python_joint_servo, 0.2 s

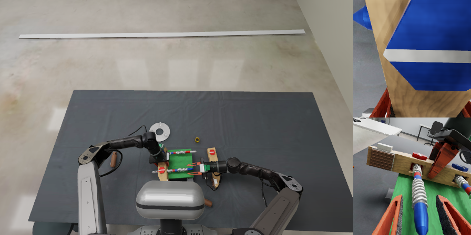R joints 6 130 -70 72 -29 -127, 344 -80 140, -5 99 -14, 96 8 27, 34. L joints -28 157 -79 -3 77 -78, 372 66 113, -25 -22 -94, 5 -97 22, 46. Camera 52 -24 1212, 50 1 -87, -1 -100 -2
right.servo_j([0.112, 2.264, -1.223, 1.264, -0.501, -2.218])
right.gripper.move(0.034)
left.servo_j([-0.486, 2.747, -1.373, -0.046, 1.341, -1.366])
left.gripper.move(0.046)

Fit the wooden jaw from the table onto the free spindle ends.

right.servo_j([0.118, 2.240, -1.226, 1.272, -0.517, -2.222])
left.servo_j([-0.488, 2.754, -1.374, -0.048, 1.337, -1.367])
left.gripper.move(0.002)
